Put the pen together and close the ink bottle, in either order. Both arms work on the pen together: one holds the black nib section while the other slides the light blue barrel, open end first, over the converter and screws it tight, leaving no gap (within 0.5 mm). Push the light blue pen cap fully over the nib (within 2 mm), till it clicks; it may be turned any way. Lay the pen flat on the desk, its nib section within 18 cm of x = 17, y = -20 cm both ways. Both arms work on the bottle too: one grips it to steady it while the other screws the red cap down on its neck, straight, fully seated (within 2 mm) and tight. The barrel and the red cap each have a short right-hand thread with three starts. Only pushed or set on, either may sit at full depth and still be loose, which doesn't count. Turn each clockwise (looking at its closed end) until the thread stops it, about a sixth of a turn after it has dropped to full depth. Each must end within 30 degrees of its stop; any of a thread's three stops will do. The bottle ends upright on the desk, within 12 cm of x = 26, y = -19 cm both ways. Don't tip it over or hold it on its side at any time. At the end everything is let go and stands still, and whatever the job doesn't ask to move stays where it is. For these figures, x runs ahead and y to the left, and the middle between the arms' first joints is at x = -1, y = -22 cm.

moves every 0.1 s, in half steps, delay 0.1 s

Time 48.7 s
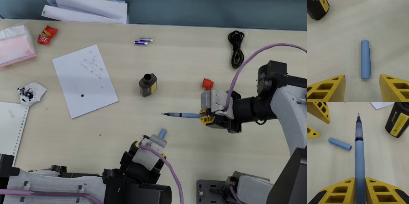C573 R530675292424565503503499600010 L498690273531566568590503456039

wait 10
L500506504
L505510510500502500500
L512518519500506500500
L519528526500508500500
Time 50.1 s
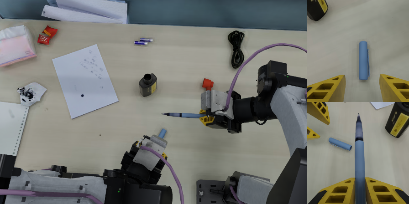C573 R530675292424565503503499600010 L499690273532566568590502456039

L521534526500508500500
L526534522498510498500
L525532512498510496500
L521530506497508494500
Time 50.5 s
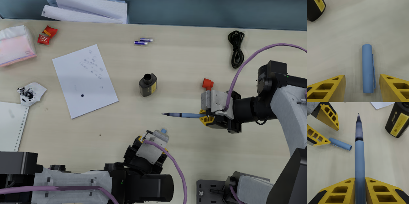C573 R530675292424565503503499600010 L500695278531566569589505455039

L516528500497506494500
L514522501497504494500
L512514503497504494500
L508508503498504496500
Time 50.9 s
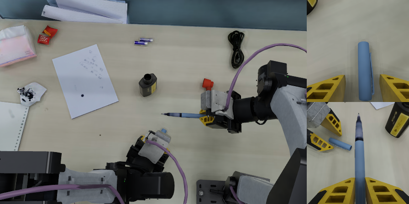C573 R530675292424565503503499600010 L502699278533565568588504453039

L502508502
L500508500
L500508500
L498508500
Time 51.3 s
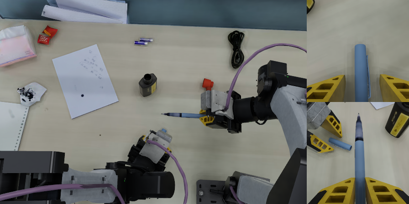C573 R530675292424565503503499600010 L503699278535564568588503453039

L498508500496502500461
L498508500496502500461
L498506500496502502483
L496506498498502504485
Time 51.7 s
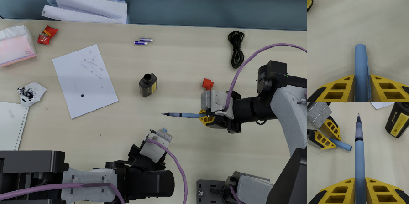C573 R530675292424565503503499600010 L503699278536565567588501452016

L496506498498500504485
L496506496498500504485
L496502496
L496500498
L496484498
L496468498498502502490
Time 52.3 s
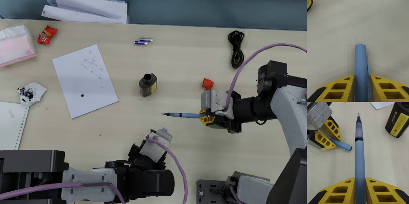C573 R530675292424565503503499600010 L503699278536565567588501452016

L492452499496508500490
L490438503495514494490
L484442506493526493490
L474458503491538495490
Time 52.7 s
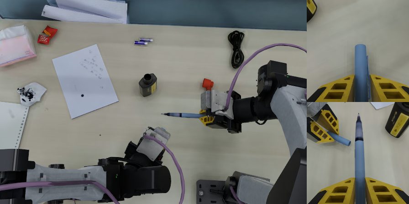C573 R530675292424565503503499600010 L501694279539567563586499448016

L468474499490550497490
L475476492489558495490
L483472486489564491490
L486470479489568489490
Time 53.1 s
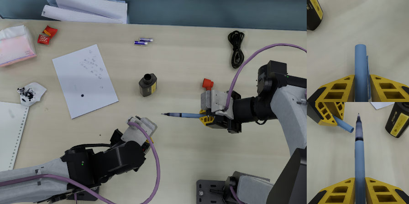C573 R530675292424565503503499600010 L493689282551569551576492436016

L490470477489572489490
L491470475489574487490
L502460480488576483490
L511442489492578477490
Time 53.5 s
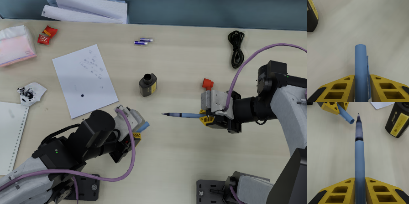C573 R530675292424565503503499600010 L487688283562572531560482422016

L517430508499574472490
L514430521505570471490
L504440524506566477490
L501446526508562481490
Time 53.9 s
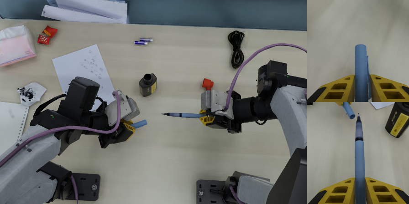C573 R530675292424565503503499600010 L485684287571570505536470412016

L501456514510548483490
L503462506507546485490
L502464504503542488490
L505466510501534490490
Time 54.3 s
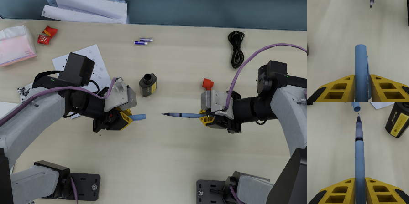C573 R530675292424565503503499600010 L484681291574567488514469406016

L513468507503524490490
L518472496503518490490
L524474498501514490490
L524474504501512490490
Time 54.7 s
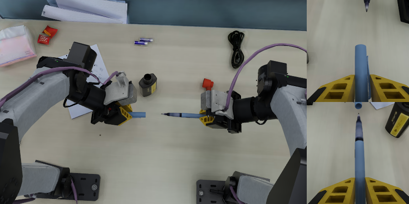C573 R530675292424565503503499600010 L484680293573566480503468405016

L528474503501508492490
L528476503501506492490
L528478501501504492490
L523478506501502492490
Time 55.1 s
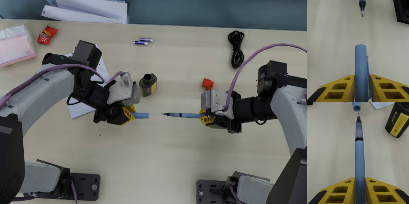C573 R530675292424565503503499600010 L486679292572565476498468405016

L519478510501500492490
L517478510501500492490
L517476510503500492490
L517476510503500492490
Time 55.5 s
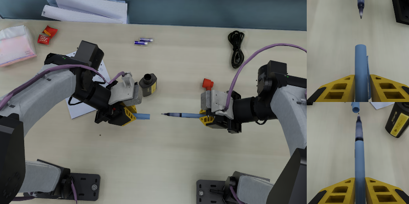C573 R530675292424565503503499600010 L487679292572565476498467406016

L517476508503500492490
L513480507503500494490
L509486505
L504490502
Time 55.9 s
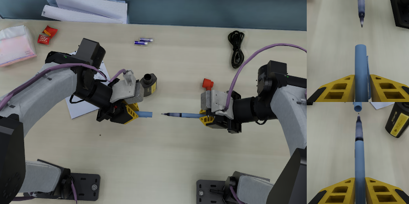C573 R530675292424565503503499600010 L488678293574563476497467405016

L502494502
L500496500
hold
hold
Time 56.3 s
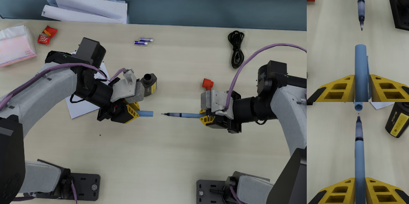C573 R530675292424565503503499600010 L489677293574563476497468405016

hold
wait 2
L502496502502500500490
L504492504504498500490
L504492504
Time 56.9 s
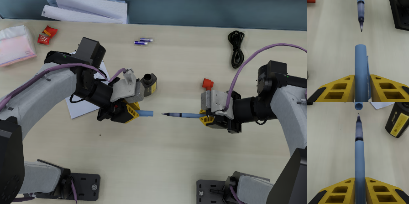C573 R530675292424565503503499600010 L489676293574563477497469405016

L506492503
L506498501
L508500501
L508500501
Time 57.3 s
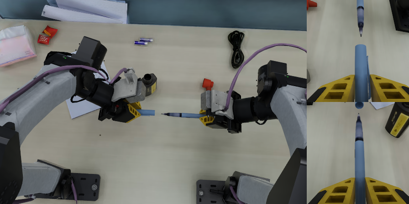C573 R530675292424565503503499600010 L490675293575563478497470405016

L510498503
L512498503
L514500503
L515500505502500502490
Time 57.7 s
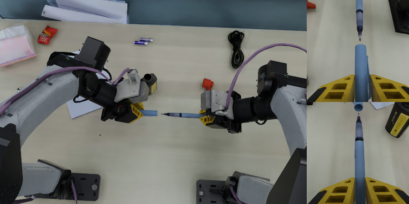C573 R530675292424565503503499600010 L492675293575563478497470405016

L513504505500500504490
L513510507
L509512507498498504490
L511514509499496506490
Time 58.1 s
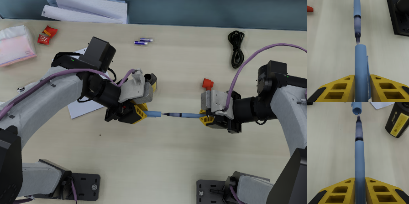C573 R530675292424565503503499600010 L494674293575562477496469405016

L513514507499498506490
L513514507499498506490
L513514507499498506490
L513514509499498506490
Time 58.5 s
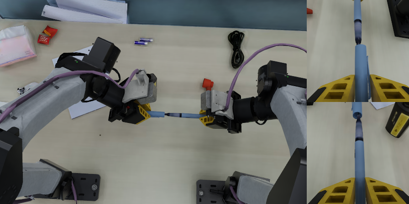C573 R530675292424565503503500600010 L497674292574563477496469405016

L513514509
L515512509
L515512511
L515510511
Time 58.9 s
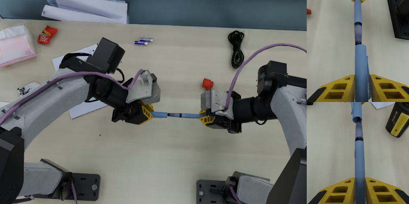C573 R530675292424565502503500600010 L498675292574563476497468405016

L519510510
L525508510
R496498502 L525506510
R496496502 L529504511
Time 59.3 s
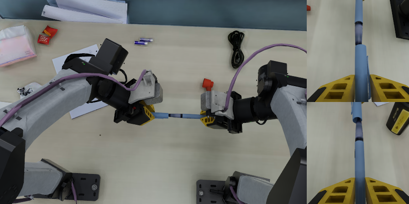C573 R531676292425567502503500600010 L499676292572565476499467406016

R494494503 L533502511504502496490
R492492501501502506491 L533500511505502493490
R490490501501502508491 L537498508505504491490
R492492503501500506491 L533498507503502492490
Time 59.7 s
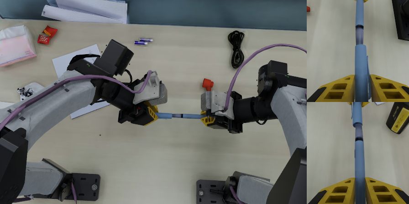C573 R531676292425566503503499600010 L502676292572566477499468405016

L520504504
R498500500 L519504504
R498500500498500500491 L516502502498502496490
L516502502
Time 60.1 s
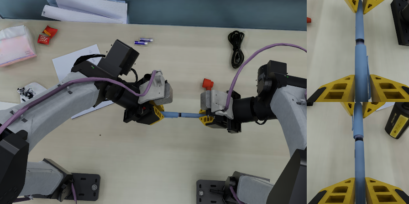C573 R530675292423564503503499600010 L505675292574564478497470405016

R498500500498500502491 L518500502498502496490
R498500498 L520498502499504494490
L520498502499504494490
R496500498 L520496502501504492490
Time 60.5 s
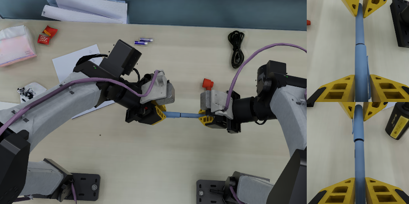C573 R529675292423564503503499600010 L506675292574564477497470405016

R496500498 L524494502501506492490
R496500498 L524494502501506492490
R494498499498500502491 L528492501503508490490
R492498497 L532488501505508487490
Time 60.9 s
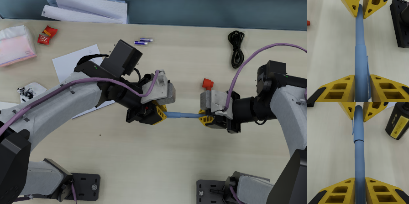C573 R530675292423564503503499600010 L507675292574564477497469405016

R492496497 L532486503505508487490
R490496497499498506491 L536482502507510485490
R488494497499498508491 L540478502506512483490
R488494497499498508491 L540478502508510483490
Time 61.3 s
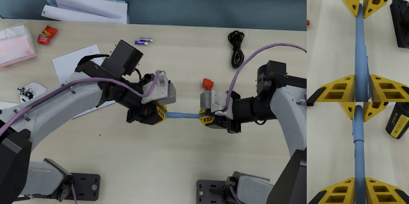C573 R530675292424564503503499600010 L507675292573564477497469405016

R488494497499498508491 L540478502508510483490
R488492497499500508491 L538476502508510481490
R486492497499500510491 L539476504508510481490
R486492497499500510491 L539476504508512481490
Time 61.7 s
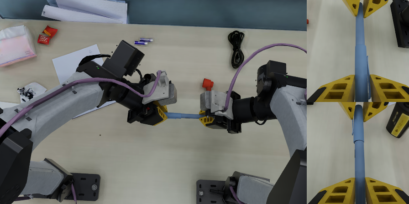C573 R530675292424565502503499600010 L507675292573564477498468405016

R486492497499500510491 L539476504508512481490
R486492497499500510491 L539476504508512481490
R486492497499500510491 L538476502508510481490
R488494497499500508491 L532480503508510483490
R490496497499500506491 L526484503509508487490
R494498499498500504491 L515490505505506491490
R498500500500500502491 L504496504504502496490
L500498502504502498490
R500500500 L498500500502502500490
hold
R498500500
L494492503502502498525
L492486503502502498525
R500502500 L481470508502500496520
R502508500 L470458517503500494500
R503528494500500496491 L454458523507494487500
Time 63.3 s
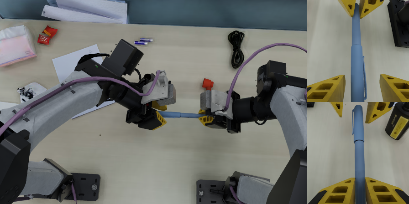C573 R529675292423564503503499600010 L506673292573564476496468405039

R505548487499500494491 L444468520510490481500
R506574479497500494491 L439488510514488477500
R508590481499500492491 L438506502514486475500
R509582487501498492491 L454514503512490477500
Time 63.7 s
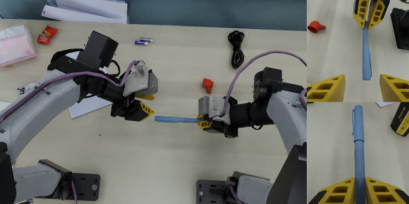C573 R529681289423563502503501600010 L497667296581557485501474404039

R512578495505498491491 L457520514520486474525
R514576501507498489491 L456526526525484469525
R514566499507498489491 L458544538527480467512
R512554501505498489491 L467554554531480467500
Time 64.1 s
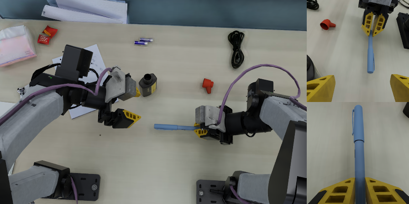C573 R529692287422563501503502600010 L489671297588547497508479403064

R515538505507498489491 L481544548528486475500
R512530503503500490491 L485546556528486477500
R512524499501500492491 L488544563530484477500
R510522495499500492491 L486554564526480479500
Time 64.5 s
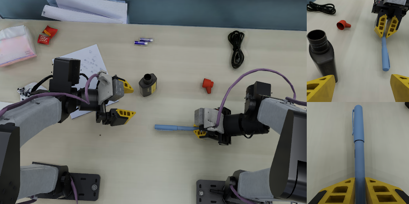C573 R529696288423563503503498600010 L486680303593536509515487402064

R509520493497498492491 L486554562526480479500
R509518491497498492491 L485542568532478477500
R509516491495498492491 L488522559532482481500
R509514491495500492491 L488504545529486485500
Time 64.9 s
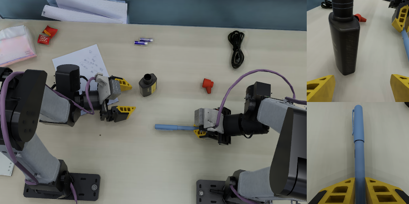C573 R529697288423564504503498600010 L484693310594527519523488403064

R513506491495500492521 L491486531525490489500
R517496492497500492521 L494480519520494494500
R526478499497500494516 L493488509512494497500
R533460511498500496500 L492500503504494500500
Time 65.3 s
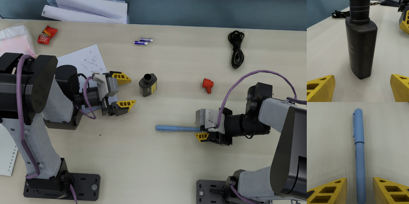C573 R531697288424565504504499600030 L484692315595519524525498403064

R540454538500504500500 L492506499
R540458554500506502500 L492510497
R528472543496504504500 L494510497496496500500
R523482546493506507500 L496508498
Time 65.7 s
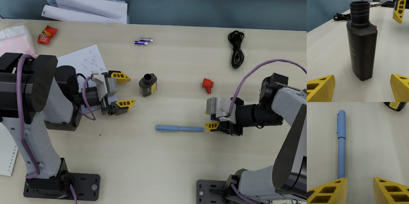C573 R537691296425565509507495600030 L483691315595518525526500403064

R521486554493508509500 L498504502
R525484568495512511500
R517486555497510510500
R512486545495510511536
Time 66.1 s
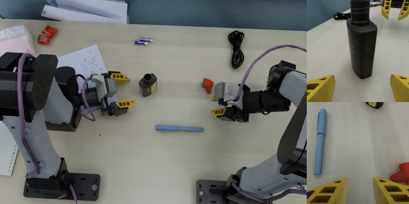C573 R542690305424564511511496599030 L483692315595518526526499404064

R510488537493510511536
R510488541495510509519
R510488537495510509500
R507488531495508509500
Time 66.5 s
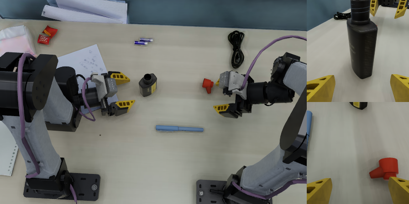C573 R544690312422562513514496599065 L483692315595519526527499404064

R507490527495508509500
R506492521495508507500
R504490520495508507500
R504490520495506507500
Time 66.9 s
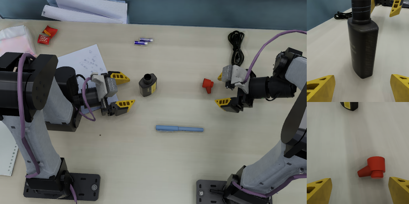C573 R545689316422560515517497599065 L483692315595519526527499404064

R506492521495506507500
R504494518495506507500
R503494510495506507500
R501492506494504505500
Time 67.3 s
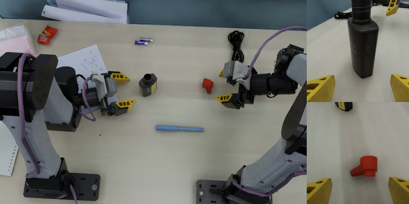C573 R546689318421560516518497598065 L483692315595519526527499404064

R500492504496504504500
R498494504496502504500
R498494504496502504500
R498494504496502504500
R500494502496502504500
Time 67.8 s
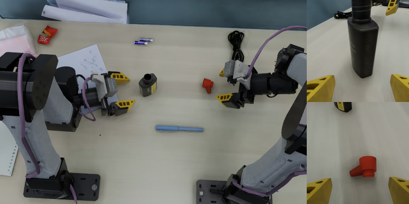C573 R546689319421559517519497598065 L483692315595519526527498404064

R500496500
hold
hold
hold
